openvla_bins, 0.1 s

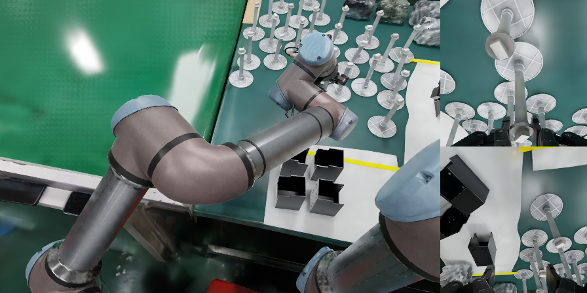R 631 -128 830, 24 -9 97, -94 -27 21, 65. L 354 -225 988, 43 1 90, -76 -54 37, 28. Camera 880, -4 -53 -85

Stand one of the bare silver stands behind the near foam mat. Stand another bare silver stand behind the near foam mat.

128 128 128 128 128 128 191 137 133 126 128 130 131 1
